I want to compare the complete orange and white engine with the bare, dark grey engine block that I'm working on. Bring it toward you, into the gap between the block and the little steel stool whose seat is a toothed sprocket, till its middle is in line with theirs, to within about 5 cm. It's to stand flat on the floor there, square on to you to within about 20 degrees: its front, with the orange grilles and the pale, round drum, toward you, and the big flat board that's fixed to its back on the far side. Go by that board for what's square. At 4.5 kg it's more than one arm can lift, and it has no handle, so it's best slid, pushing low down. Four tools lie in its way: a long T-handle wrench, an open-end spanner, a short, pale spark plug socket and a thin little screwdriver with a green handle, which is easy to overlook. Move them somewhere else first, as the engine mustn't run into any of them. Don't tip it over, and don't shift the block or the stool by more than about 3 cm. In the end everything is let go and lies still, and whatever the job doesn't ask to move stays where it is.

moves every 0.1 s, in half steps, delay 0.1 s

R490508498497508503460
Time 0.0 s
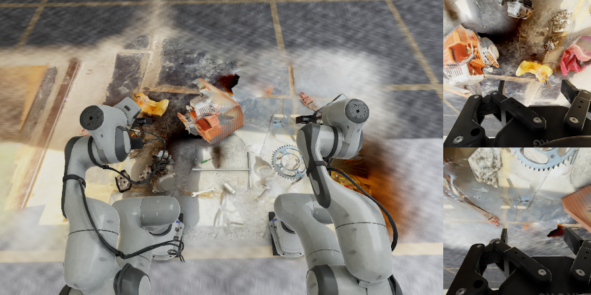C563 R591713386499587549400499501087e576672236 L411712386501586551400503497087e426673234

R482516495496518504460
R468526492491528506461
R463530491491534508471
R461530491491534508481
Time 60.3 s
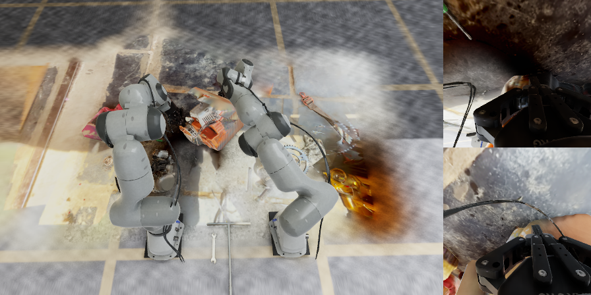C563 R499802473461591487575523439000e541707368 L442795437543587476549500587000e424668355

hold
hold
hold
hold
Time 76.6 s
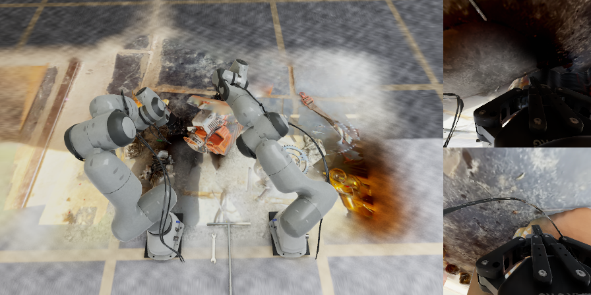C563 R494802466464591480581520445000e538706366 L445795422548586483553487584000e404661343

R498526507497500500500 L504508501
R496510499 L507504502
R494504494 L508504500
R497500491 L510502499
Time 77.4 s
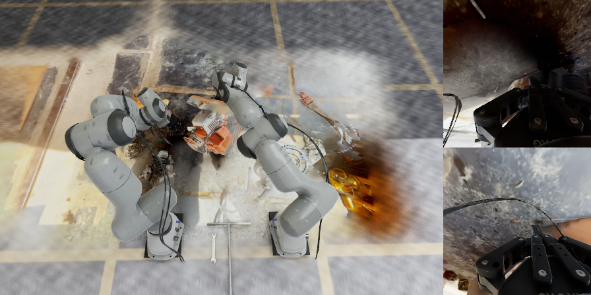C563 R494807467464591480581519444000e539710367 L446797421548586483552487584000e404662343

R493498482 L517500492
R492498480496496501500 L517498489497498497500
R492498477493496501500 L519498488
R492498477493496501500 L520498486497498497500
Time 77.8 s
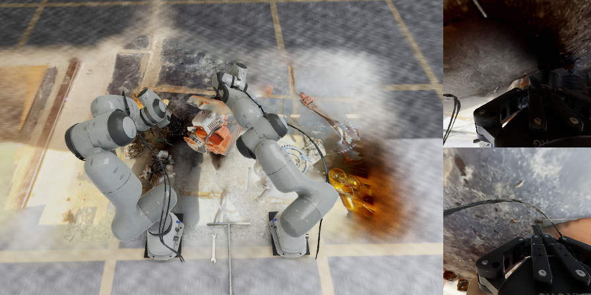C563 R494806467465592481581520445000e538709367 L446797421548586484551488585000e404661343

R492496477493496501500 L519496488
R490496476494496500500 L519496488499498499500
R490496476494496500500 L520496489497498497500
R490496476494496500500 L520496489499496496500
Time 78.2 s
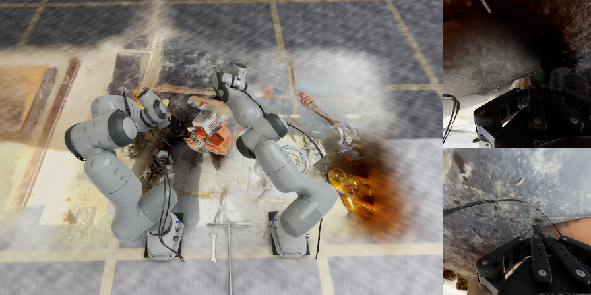C563 R494806466465591480582519445000e538709367 L447797419548586484550488586000e405661342

R492498477493496501500 L519496490
R490498476493496501500 L520494492
R490498476493496501500 L520494492
R490498476493496501500 L520494492499498499500
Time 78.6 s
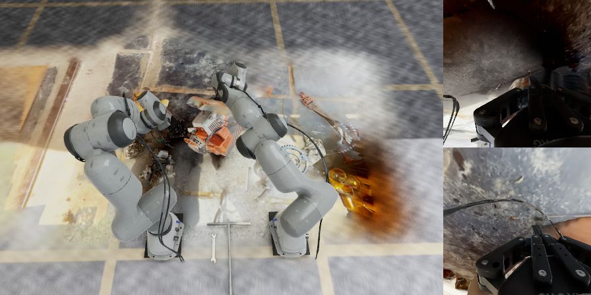C563 R493806465465591480582519446000e538709367 L447797418548586485549488586000e405660341

R490498476494496500500 L520494492
R490498476494496500500 L521494490500496497500
R490498476494496500500 L520494492
R490500476493496501500 L520494492
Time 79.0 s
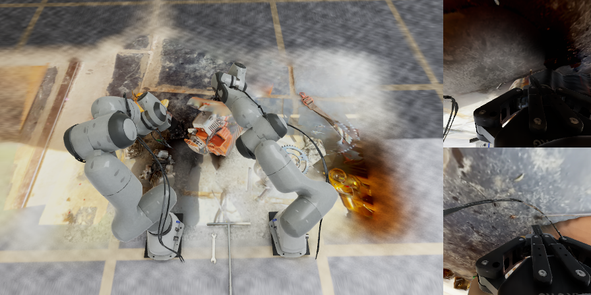C563 R493806465466592479583519447000e538709366 L447797417548586486547488587000e406659340

R490500476493496501500 L521494493
R490500476493496501500 L521494493499498496500
R490500476494496500500 L521494493
R490500476494496500500 L521494493499498496500
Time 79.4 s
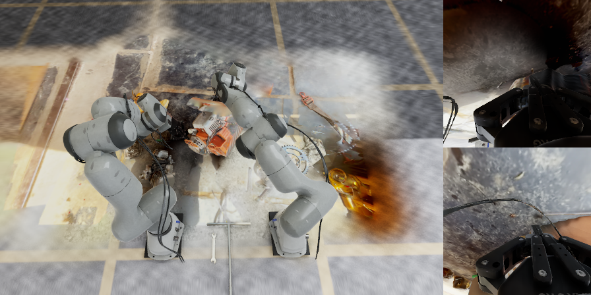C563 R493806464466591479583519447000e538708366 L448797416549586486546488588000e406658339

R490500476494496500500 L523494492
R490500476493496501500 L523494492499498499500
R490500476493496501500 L523494492499496499500
R490500476493496501500 L523494492
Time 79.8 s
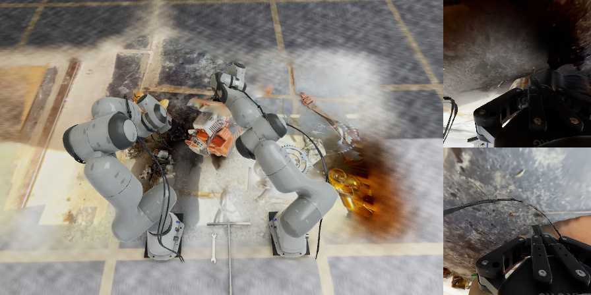C563 R493806464466592478583518448000e537708366 L448797414548586487545488588000e407658339

R490500476494498500500 L521494493
R490500476494498500500 L521494493
R490500476494496500500 L521494493499498496500
R490500476494496500500 L523494492
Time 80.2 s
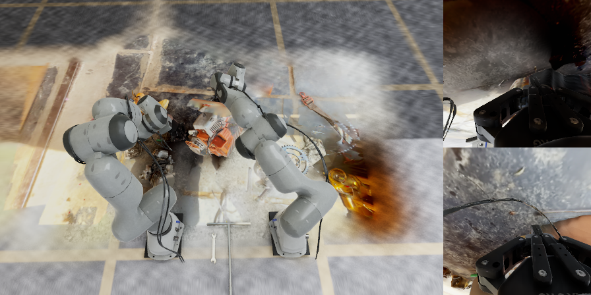C563 R493806463466592478584518448000e537708366 L448797413548587487544489589000e407657338

R490500476493496501500 L523494495500498497500
R490500476493496501500 L523494495500498497500
R490500476493496501500 L523494492
R490500476494496500500 L523494492499498496500
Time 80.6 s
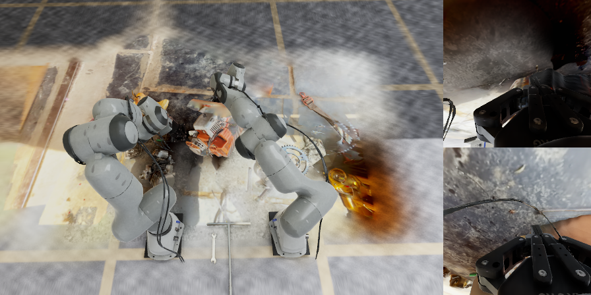C563 R492806462467591477584518449000e537708366 L449797412549587488543488590000e408656337

R490500476494496500500 L523494495
R490500476494496500500 L523494495499498496500
R490500476493498501500 L523494495
R490500476493498501500 L523494495500498497500
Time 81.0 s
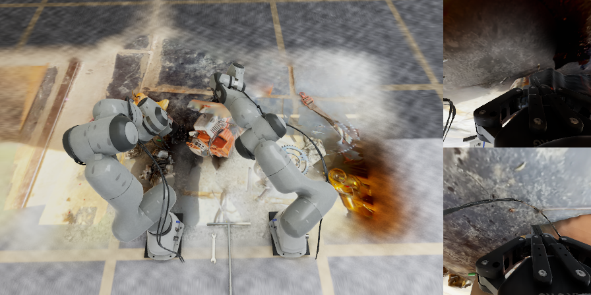C563 R492806462467592477585518450000e537708365 L449797411549586488542489590000e408656336

R492500474494496500500 L524494493500498497500
R492500474494496500500 L524494493
R492500474493496498500 L524494493499498496500
R490502476492496500500 L523494495
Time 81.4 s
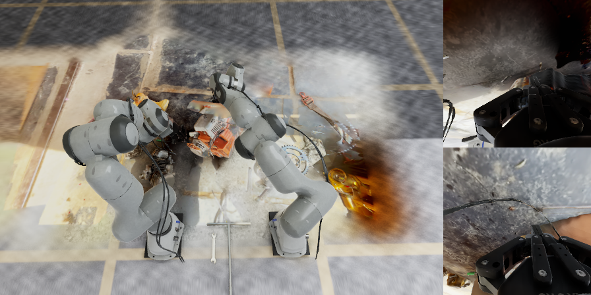C563 R492805461467592477585518450000e536707365 L450797409549586489540489591000e409655335

R490502476493496501500 L523492495500496497500
R490502476493498501500 L523494495
R490502476494498500500 L523494495
R490500476494498500500 L524494496
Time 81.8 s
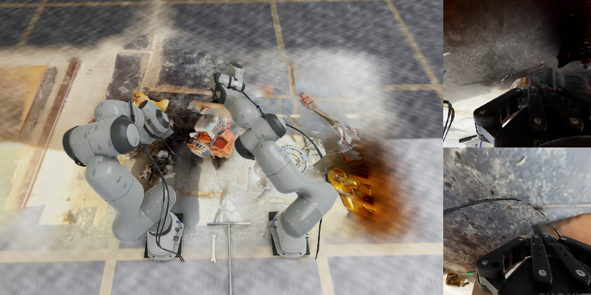C563 R491805461468591476585517451000e536707365 L450797408549587490539488592000e410654334

R493500476494496500500 L524494496499498496500
R492500474494496500500 L524494493
R492500474494496500500 L524492493
R492500474494496500500 L524492496499498496500
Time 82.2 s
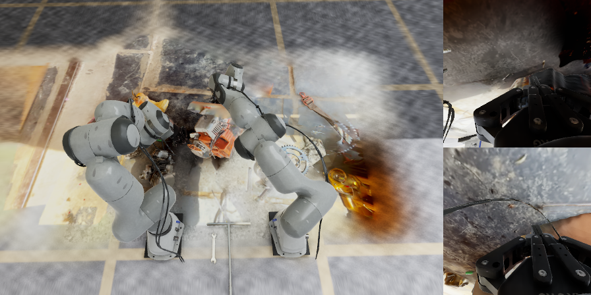C563 R491805460468592476586517451000e536707365 L451797407549587491538489592000e410654334

R493500476493496501500 L523492498
R493500476492496500500 L523492498501496496500
R493500476492496500500 L523492498
R493500476494498500500 L523492498
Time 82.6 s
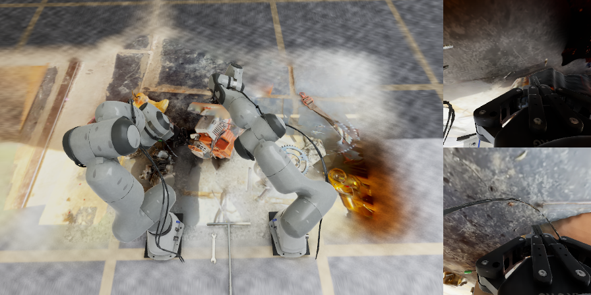C563 R491805459468591475586516452000e536707365 L451797406550586492536488593000e411653333

R493500476494498500500 L523492498
R493502476494498500500 L523492498499498496500
R493502476494496500500 L524492496
R493502476494496500500 L523492498
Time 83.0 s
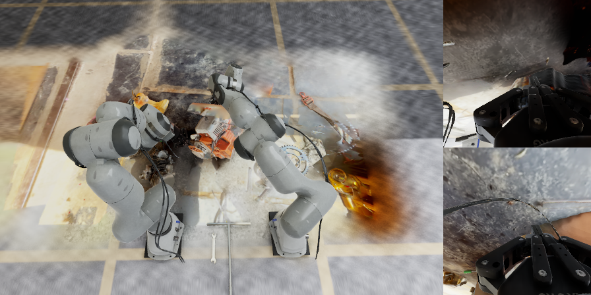C563 R491805459469592475586516452000e535706364 L452797405550586492535488593000e412653332

R493502476494496500500 L524492496500498497500
R493502476493496498500 L524492496
R493500476493496498500 L524492496500498497500
R495500477494496500500 L523492500
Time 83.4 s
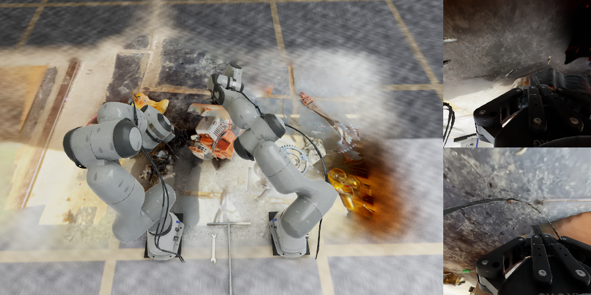C563 R491805458469592474587516453000e535706364 L452797403550587493534488593000e413652331

R495502480494498500500 L521494505
R495502480494498500500 L521494505
R495502480494498500500 L521494505
R495502480494498500500 L521494505
R495502480494498500500 L520494506
R495502480494498500500 L521494505
R495502480494498500500 L521494505
R495502480494498500500 L520494506
R495502480494498500500 L520494506
R495502480494498500500 L521494505
R495502480494498500500 L521494505
R495502480494498500500 L521494505
R503494486494498500500 L501488516
R511488492494498500500 L484484527
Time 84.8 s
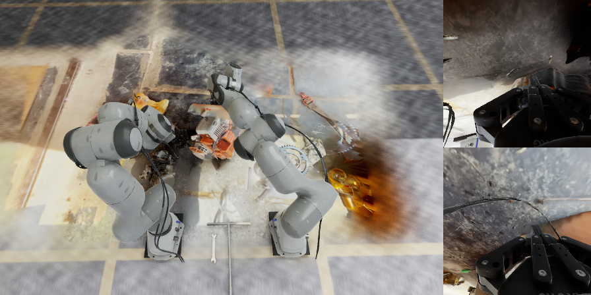C563 R491805458470592474587516453000e535706364 L452796403550586493533488594000e413652331

R521480496494498500500 L464480546
R528476503 L448488550
R518484507 L466498533
R514492509 L488502545500508503500
